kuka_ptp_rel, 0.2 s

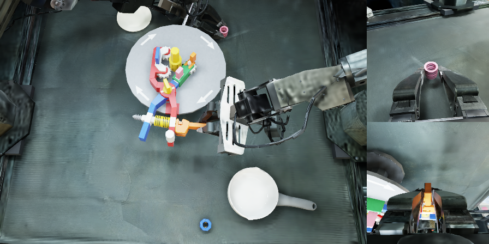R joints 10 -4 33 -14 32 -155, -50 -56 125, 4 50 -87, -100 7 0, 10. L joints 40 55 -15 -97 55 127, 266 -120 22, -30 -91 -27, -95 32 -1, 23. Camera -263 -23 776, 33 1 -95, 2 -100 0

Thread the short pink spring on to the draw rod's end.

R: GRIP(0.0)
L: PTP_REL {A1 2.78, A2 -3.78, A3 5.47, A4 0.90, A5 2.30, A6 1.67}
L: GRIP(0.0)
